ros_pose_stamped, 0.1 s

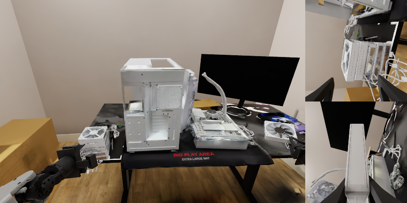R 727 -593 134, 98 -5 18, 17 -21 -96, 25. L 630 333 156, 95 -17 -28, -31 -19 -93, 60. Base. Camera 146 59 572, 93 0 -38, -1 -100 0
right_pose: {position: {x: 0.7270, y: -0.5927, z: 0.1339}, orientation: {x: -0.486, y: 0.415, z: -0.607, w: 0.471}}
right_gripper: {position: 0.0254}
left_pose: {position: {x: 0.6299, y: 0.3332, z: 0.1560}, orientation: {x: -0.584, y: 0.546, z: -0.505, w: 0.325}}
left_gripper: {position: 0.0596}
base: {forward: 0.0000, left: 0.0000, turn_left: 0.000}

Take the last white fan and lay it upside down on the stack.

right_pose: {position: {x: 0.7135, y: -0.5753, z: 0.1416}, orientation: {x: -0.504, y: 0.374, z: -0.612, w: 0.481}}
right_gripper: {position: 0.0000}
left_pose: {position: {x: 0.6149, y: 0.3223, z: 0.1590}, orientation: {x: -0.595, y: 0.556, z: -0.504, w: 0.287}}
left_gripper: {position: 0.0604}
